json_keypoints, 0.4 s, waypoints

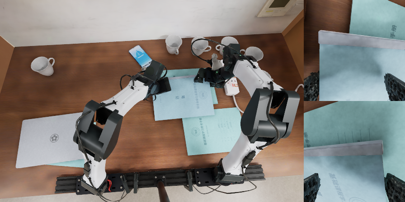R 430 -248 66, 21 34 -92, -12 -92 -37, 84. L 413 -28 49, 32 -31 -89, 10 -93 36, 84. Camera 66 25 789, 36 -2 -93, -6 -100 -1
{"right": {"points": [405.0, -288.8, 175.6, 436.7, -199.8, 85.1, 424.0, -295.9, 46.3]}, "left": {"points": [374.5, 9.5, 156.3, 418.5, -76.5, 68.1, 408.4, 20.4, 30.4]}}

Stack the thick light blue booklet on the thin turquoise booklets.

{"right": {"points": [420.0, -278.8, 185.2, 448.2, -175.5, 110.0, 443.5, -265.3, 57.2]}, "left": {"points": [385.8, -16.4, 175.2, 425.6, -113.3, 96.9, 422.2, -20.7, 49.7]}}
